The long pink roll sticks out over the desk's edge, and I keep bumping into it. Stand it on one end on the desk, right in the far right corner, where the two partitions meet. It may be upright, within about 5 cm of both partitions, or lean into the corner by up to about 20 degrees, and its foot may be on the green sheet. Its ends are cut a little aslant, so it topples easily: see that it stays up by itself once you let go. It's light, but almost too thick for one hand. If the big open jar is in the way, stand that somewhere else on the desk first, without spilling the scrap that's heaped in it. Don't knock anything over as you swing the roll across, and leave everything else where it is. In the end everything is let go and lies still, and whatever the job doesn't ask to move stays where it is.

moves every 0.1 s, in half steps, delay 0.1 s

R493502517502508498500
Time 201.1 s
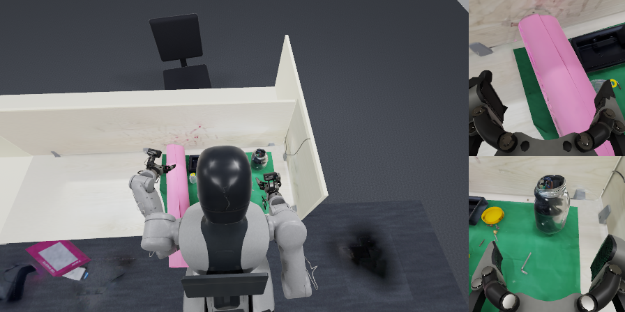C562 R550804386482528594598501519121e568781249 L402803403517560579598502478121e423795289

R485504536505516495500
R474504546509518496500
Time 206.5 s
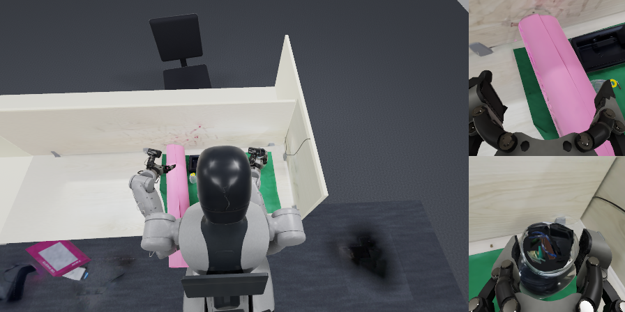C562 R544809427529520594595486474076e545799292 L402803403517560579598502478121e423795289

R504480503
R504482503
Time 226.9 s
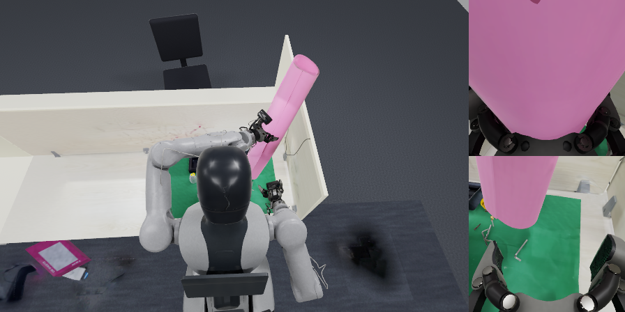C562 R553815380475523594597500526120e578775246 L554742421577530556559500419111e436695356

L555524540505492493490
L556526538504492493490
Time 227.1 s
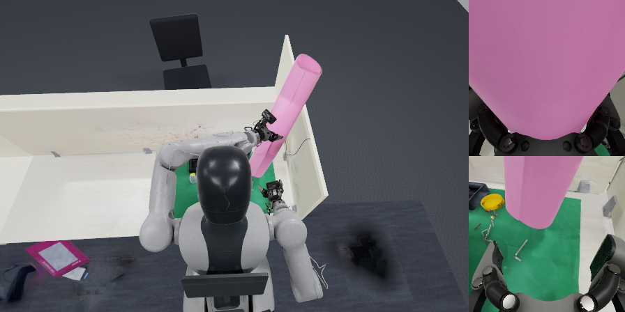C562 R553815380475523594597500526120e578775246 L560744425577527558561500421111e443699357

L546534534503494495490
L535536527505496495490
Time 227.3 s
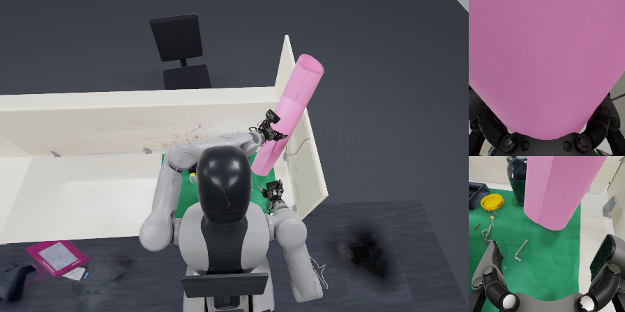C562 R553815380475523594597500526120e578775246 L565747428576525560563499422111e449705357

L526534524
L523528519500498498490
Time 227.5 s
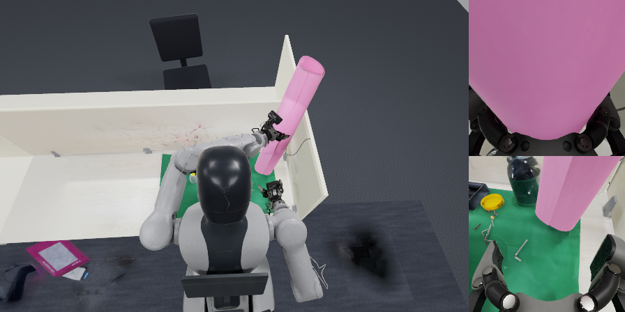C562 R553815380475523594597500526120e578775246 L568751431575523562563499423111e454710357

L515516515
L509514508
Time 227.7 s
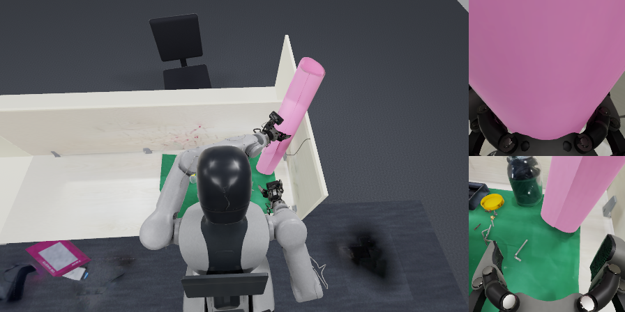C562 R553815380475523594597500526120e578775246 L570754432575522562564499423110e457712357

L504514509
L505514507
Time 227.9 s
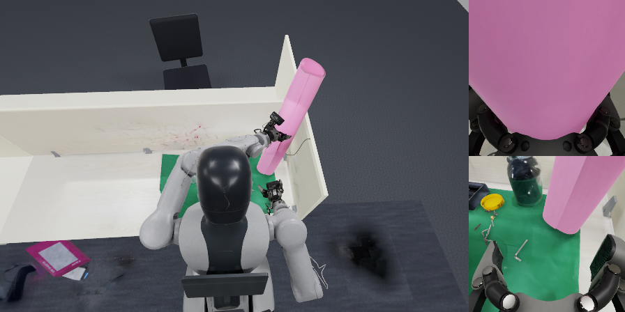C562 R553815380475523594597500526120e578775246 L571756433575523562564498423110e458715357

L503510505
L503508505
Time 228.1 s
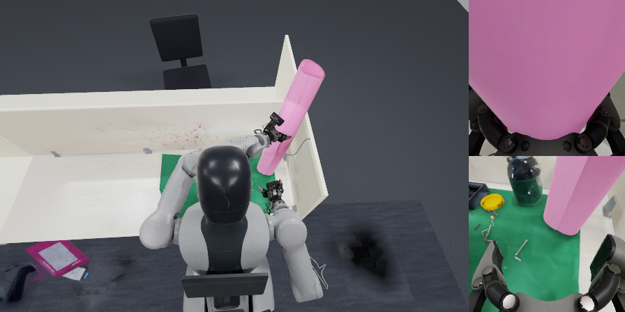C562 R553815380475523594597500526120e578775246 L571757434575523562564498423110e459716357

L503508507
L503510507
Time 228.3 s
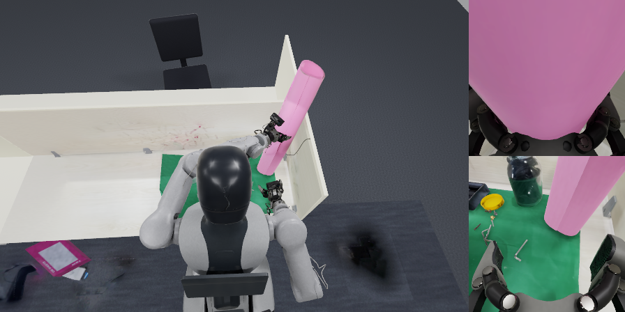C562 R553815380475523594597500526120e578775246 L572759434575523562564498423110e460717356

L503510505
L502508502
